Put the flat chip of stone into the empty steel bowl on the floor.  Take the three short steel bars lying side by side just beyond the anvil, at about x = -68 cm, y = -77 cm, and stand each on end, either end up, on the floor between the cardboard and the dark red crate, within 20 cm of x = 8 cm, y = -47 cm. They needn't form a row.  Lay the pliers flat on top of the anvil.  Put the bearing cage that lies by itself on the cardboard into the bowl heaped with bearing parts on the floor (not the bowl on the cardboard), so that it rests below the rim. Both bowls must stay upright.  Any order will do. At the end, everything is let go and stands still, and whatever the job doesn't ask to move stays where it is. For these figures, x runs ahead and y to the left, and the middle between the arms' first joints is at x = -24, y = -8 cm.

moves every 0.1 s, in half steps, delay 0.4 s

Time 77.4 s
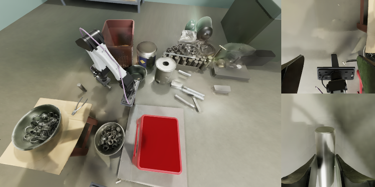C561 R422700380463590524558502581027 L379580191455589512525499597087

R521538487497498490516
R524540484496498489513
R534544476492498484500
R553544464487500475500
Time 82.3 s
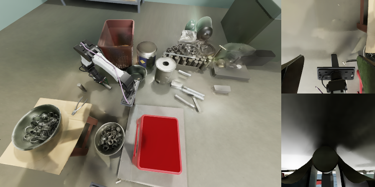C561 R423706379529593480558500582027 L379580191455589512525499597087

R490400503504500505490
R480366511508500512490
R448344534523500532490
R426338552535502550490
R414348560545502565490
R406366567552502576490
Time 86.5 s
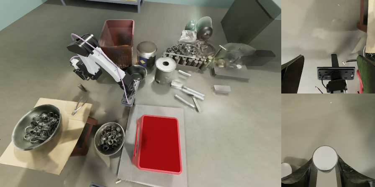C561 R375669387415535540543500591027 L379580191455589512525499597087

R502504499
R501504497
R501504497
R502504499
R499506503501500502490
R496508501502500506490
R496530501502500506490
R498556501
R504592499
R504606499
R498590501499502498490
R495570504500502500490
R489548506
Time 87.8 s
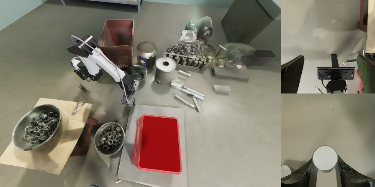C561 R374669387414531540543500591027 L379580191455589512525499597087

R489540506
R495540504
R499542503
R503540501499500498490
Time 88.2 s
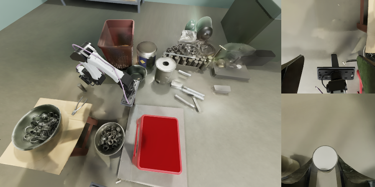C561 R377686386416537540543500591027 L379580191455589512525499597087

R502536499
R500526500
R498522501
R498520501499500498527
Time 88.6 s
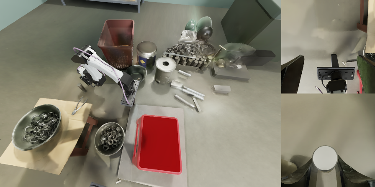C561 R376690387415535540543500591027 L379580191455589512525499597087

R500520500499500498527
R503528497498500494520
R520554489492500484500
R538566481487500473500
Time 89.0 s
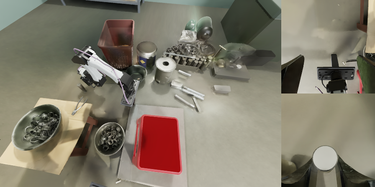C561 R376690387415535540543500591029 L379580191455589512525499597087

R551570477484500465500
R584566460477500451500
R611558447472500440500
R624520434472494433500
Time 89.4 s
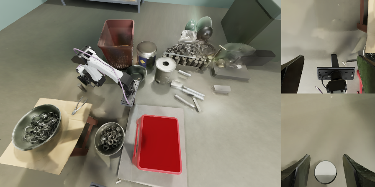C561 R373686388413527541543500591052 L379580191455589512525499597087

R622492428471490432500
R601472410476472434490
R583468393481456435490
R552466369487434441493
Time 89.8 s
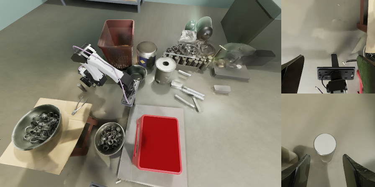C561 R382689384418542539543500590052 L379580191455589512525499597087

R534464354490422444500
R524456347495414451500
R514438350498414461500
R523422351500414468500
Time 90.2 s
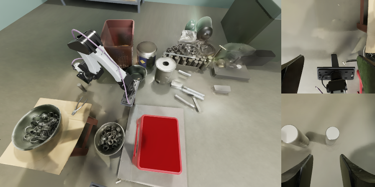C561 R386671377421554529533498594043 L379580191455589512525499597087

R536418352499414471500
R558420350500416473500
R574422347498416473500
R600430343495416472500
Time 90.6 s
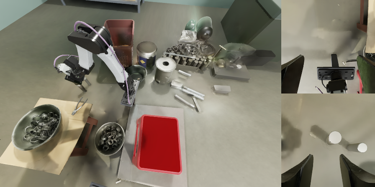C561 R380654357420559501495492600043 L379580191455589512525499597087

R615432342491418471500
R634444344488418470500
R648450348486418471500
R655466357484422471500
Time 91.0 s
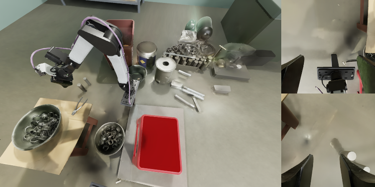C561 R379632336423558473458487590043 L379580191455589512525499597087

R656476367483424474500
R637502392486438477500
R617522415489450478500
R593546450494468475500
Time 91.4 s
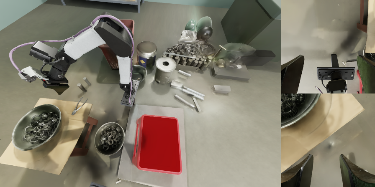C561 R389619316437557448431487571043 L379580191455589512525499597087

R580568476498480469500
R564560490501488470500
R554544493500490475500
R550536492499490477500
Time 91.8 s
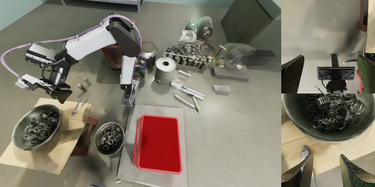C561 R403612297457553427411490545043 L379580191455589512525499597087

R550534492499490477500
R550534492499490477500
R548534493499490479500
R544530494499492479500
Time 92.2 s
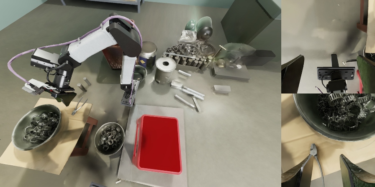C561 R406616296460554426410493543043 L379580191455589512525499597087

R539526496500494481500
R531518498501496483500
R523516501502498487500
R515512501503500489500
R509508501502500493500
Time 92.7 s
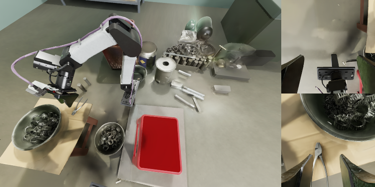C561 R409618295464555424408495540043 L379580191455589512525499597087

R503504501
hold
R496500501
R496500501
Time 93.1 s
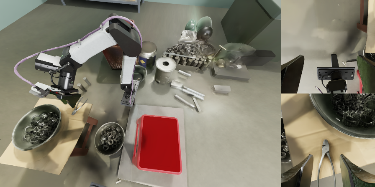C561 R412620295469557424408500538043 L379580191455589512525499597087

R496500501
R496498501
R496498501
R496498501
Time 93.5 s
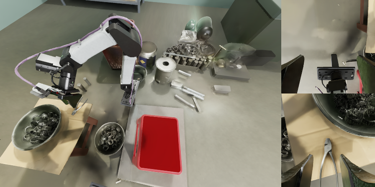C561 R413620295470558424408502538043 L379580191455589512525499597087

R496498501
R496498501
R486500496499502504500
R475502489499502509500
R470518480497500511500
R469532475497500511500
R477548480500500506500
R482554485
R487548494501504502500
R491542499
R492534502500506500500
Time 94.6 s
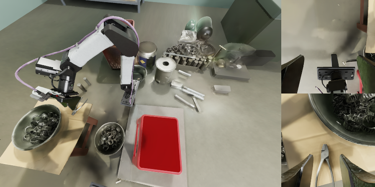C561 R411624292470556423407499536043 L379580191455589512525499597087

R494528502500506500500
R497522503502506499500
R499520504501506497500
R499514503501506497500
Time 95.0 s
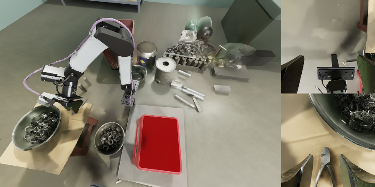C561 R411632290472557423406500534043 L379580191455589512525499597087

R499514503501506497500
R499514504501506497500
R501514504501506497500
R501514504501506496460
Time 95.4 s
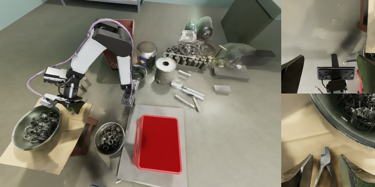C561 R410634290472557422406500534043 L379580191455589512525499597087

R501514504503506495460
R502512506503506495477
R504512505503504495485
R506512506503504495485
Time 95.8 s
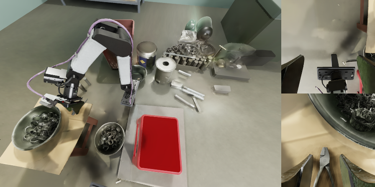C561 R410634290471556422406499534033 L379580191455589512525499597087

R506514506504504494485
R511510507506502494490
R517506507506502492490
R524490509506500487490
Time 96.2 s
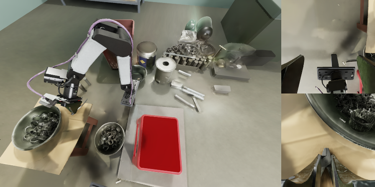C561 R410634290471555422407501536016 L379580191455589512525499597087

R531476511506498485490
R540452520506498485490
R545428527504496488490
R537408534501494497490
R517390539497494511490
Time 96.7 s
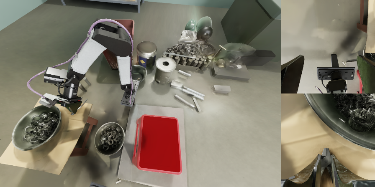C561 R410634290471556422407501536016 L379580191455589512525499597087

R499396534495496518490
R491408524492498521490
R494428508491494518490
R496440499490494516490
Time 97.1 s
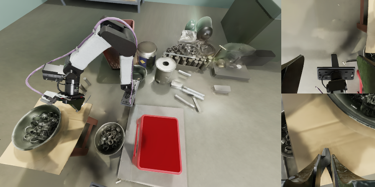C561 R416629295476562425408509537016 L379580191455589512525499597087

R496442495490492516490
R494442494490492516490
R493440492490492516490
R491440492489492516490
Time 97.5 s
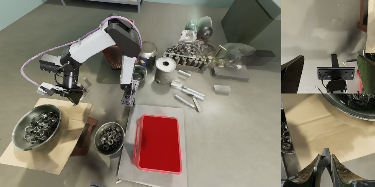C561 R416624300472563427409506540016 L379580191455589512525499597087

R493448492490494516490
R498468494492494509490
R503488495
hold
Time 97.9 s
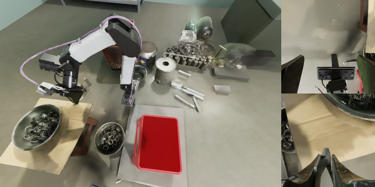C561 R416622299472562426408505539016 L379580191455589512525499597087

R500504500
R498506501
R496506501
R496506501
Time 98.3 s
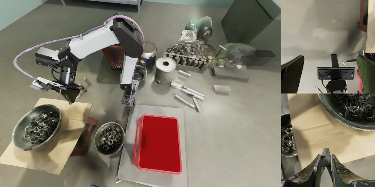C561 R415616299471557423407501536016 L379580191455589512525499597087

R496506501
R496504501
hold
hold
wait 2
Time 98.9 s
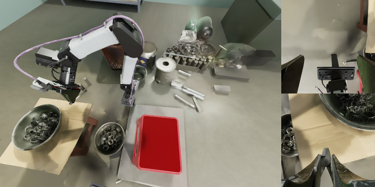C561 R415616298471557423407502536016 L379580191455589512525499597087

R489502518504512499490
R478504537506522498490
R459502579510542497490
R443502614513560496490
R433498650515576495490
R434496671515584495490
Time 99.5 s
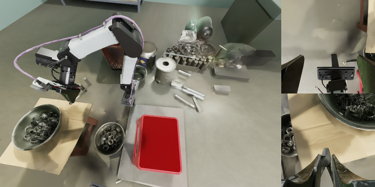C561 R415616299471557423407502537016 L379580191455589512525499597087

R447494684513588496490
R459496688513590496490
R478494690511590496490
R489490691511590496490
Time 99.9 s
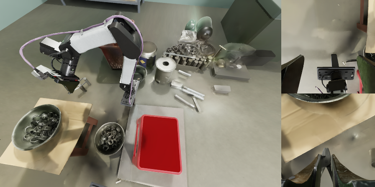C561 R407616317452561437422502563016 L379580191455589512525499597087

R509486693512590498490
R521484693512590498490
R541484691510592499490
R553482689510592499490
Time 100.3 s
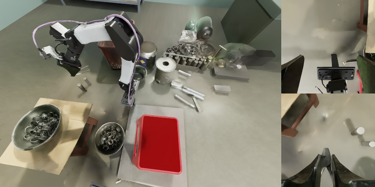C561 R403616347432566467457501590016 L379580191455589512525499597087

R572482681511592501490
R583480675511592501490
R601480667511592501490
R612478661511592503490
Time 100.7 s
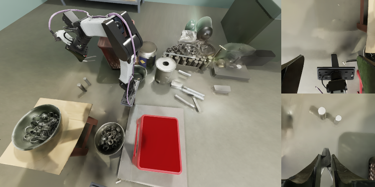C561 R408614376427568501501499600016 L379580191455589512525499597087

R627478650511592503490
R637480640513592502490
R647480628513592500490
R657480619513594500490
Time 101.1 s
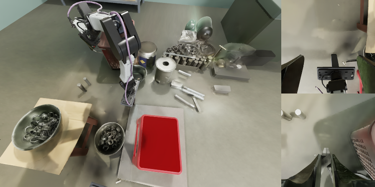C561 R423613402436570534545498589016 L379580191455589512525499597087

R666480603515594499490
R675480592515594501490
R682480575516594499490
R687482563516594499490
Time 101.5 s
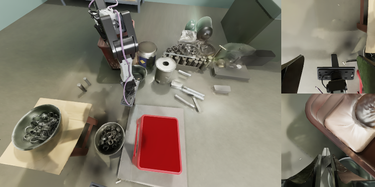C561 R446613421458570558579497562016 L379580191455589512525499597087

R692482546518594498490
R695482535518594498490
R697484517520594496490
R695486505519594494490
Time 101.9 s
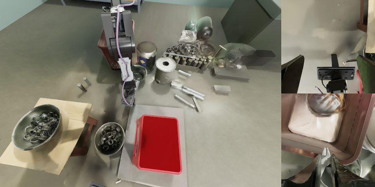C561 R470613432483570570596496526016 L379580191455589512525499597087

R696488488520592491490
R696490476520592491490
R693492460522592489490
R689496448522592489490
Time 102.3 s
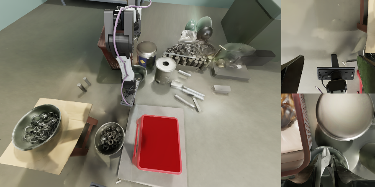C561 R503614435519568570597496477016 L379580191455589512525499597087

R683504436523592486490
R677512425522590484490
R662530417520584483490
R648548412517578482490
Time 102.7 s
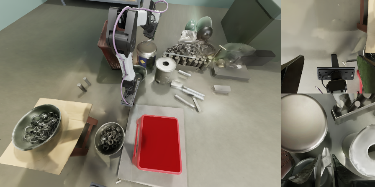C561 R533615429548566558578497438016 L379580191455589512525499597087

R611568421512562486490
R583574437508550487490
R545564458503532491490
R522552472499522492490
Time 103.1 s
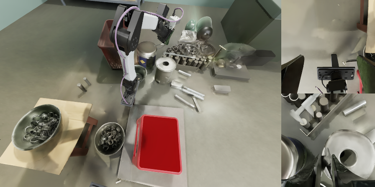C561 R559619418570561538547501412016 L379580191455589512525499597087

R512526479499516492490
R511510482501514489490
R511502484503514489490
R511504482501514489490
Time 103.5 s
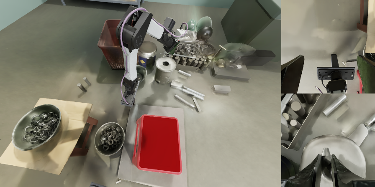C561 R570632409575561524530500405016 L379580191455589512525499597087

R511504482501514489490
R511502482501514489490
R510502484499514492490
R509496489500510494490
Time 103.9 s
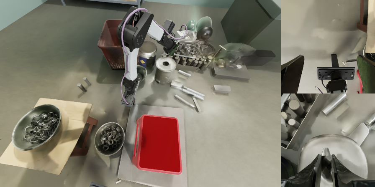C561 R570634409575561524530500405016 L379580191455589512525499597087

R506494494501506496490
hold
hold
hold
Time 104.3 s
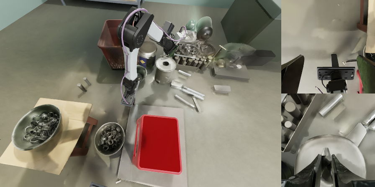C561 R571635407578559521526500403016 L379580191455589512525499597087

hold
hold
hold
hold
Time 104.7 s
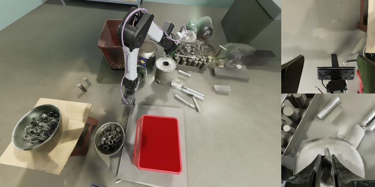C561 R572634406579558519523500403016 L379580191455589512525499597087

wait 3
R502504506503500497490
R508508510506500494490
R509526510508500493490
R512544511508500493490
R508564506505500496490
R507570502502500499490
R507556502502500499490
